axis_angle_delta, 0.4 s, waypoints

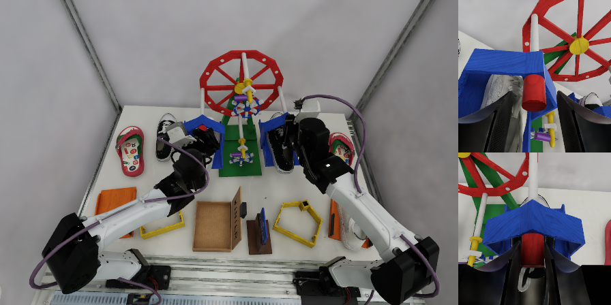R 407 -161 309, 96 8 -26, 9 -100 1, 26. L 375 116 299, 99 10 1, 8 -82 56, 50. Camera -127 33 931, 57 0 -82, 3 -100 3

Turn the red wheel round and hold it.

right position: 0.0 0.0 0.0; gripper: 0.0
left position: -0.1 0.0 0.0; gripper: 0.0
